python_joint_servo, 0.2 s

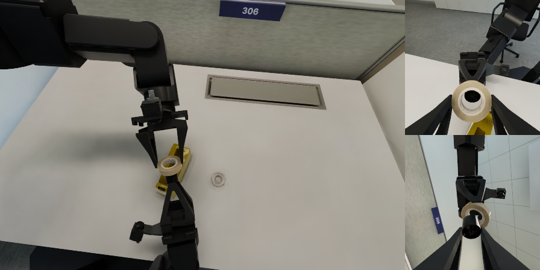R joints -24 0 45 -57 46 -40 -50, 426 117 189, 20 79 58, -14 -56 82, 23. L joints 68 -42 -74 66 39 -80 9, 438 159 229, -21 -86 -46, -97 24 0, 47. Camera 452 38 549, 20 40 -89, 91 -41 2
right.servo_j([-0.414, -0.009, 0.785, -1.002, 0.805, -0.703, -0.871])
right.gripper.move(0.023)
left.servo_j([1.186, -0.740, -1.286, 1.160, 0.684, -1.401, 0.148])
left.gripper.move(0.047)

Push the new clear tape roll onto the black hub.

right.gripper.move(0.018)
left.servo_j([1.191, -0.739, -1.298, 1.163, 0.700, -1.393, 0.131])
left.gripper.move(0.042)
